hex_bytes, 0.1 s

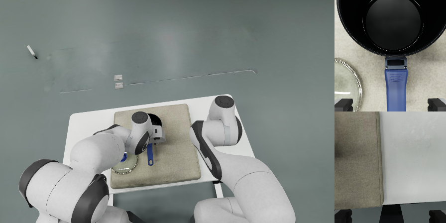R 190 876 423, 0 100 -1, 100 0 5, 78. L -133 1006 448, 0 100 2, 100 0 10, 78. Camera 1177, -2 84 54, 100 2 0

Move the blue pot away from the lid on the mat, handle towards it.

80080080080080080000080180B806800800800008
